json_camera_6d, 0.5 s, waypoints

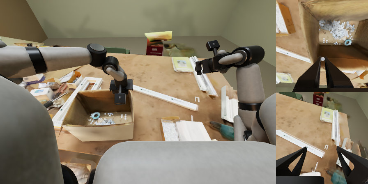R 366 -133 569, 12 -9 99, 98 -16 -14, 89. L -74 26 537, 1 69 72, -100 4 -4, 11. Base. Camera 659, 0 -70 -72
{"right": {"position": [0.366, -0.133, 0.569], "rotation": [-0.169, -0.984, -0.065, 0.978, -0.159, -0.136], "gripper": 0.089}, "left": {"position": [-0.074, 0.026, 0.537], "rotation": [0.057, 0.723, -0.688, -0.998, 0.044, -0.035], "gripper": 0.011}, "base": [0.000, 0.000, 0.000]}

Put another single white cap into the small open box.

{"right": {"position": [0.366, -0.133, 0.569], "rotation": [-0.168, -0.984, -0.066, 0.978, -0.158, -0.134], "gripper": 0.089}, "left": {"position": [0.089, 0.065, 0.495], "rotation": [0.053, 0.722, -0.689, -0.999, 0.044, -0.030], "gripper": 0.006}, "base": [0.000, 0.000, 0.000]}
